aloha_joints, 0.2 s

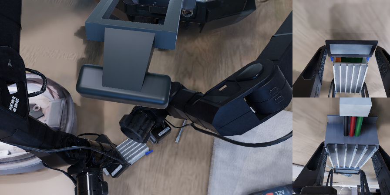R joints 32 120 -106 19 -10 57, 283 -70 25, -30 28 -91, -69 -73 0, 57. L joints -48 130 -82 -20 44 -158, 196 8 41, -1 1 -100, 69 73 -1, 63. Camera 518 42 758, -51 -8 -86, -16 99 0
[-0.834, 2.272, -1.429, -0.351, 0.769, -2.764, 0.68, 0.560, 2.096, -1.854, 0.331, -0.173, 0.995, 0.61]

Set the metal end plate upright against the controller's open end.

[-0.842, 2.262, -1.428, -0.354, 0.773, -2.766, 0.56, 0.560, 2.096, -1.854, 0.331, -0.173, 0.995, 0.17]
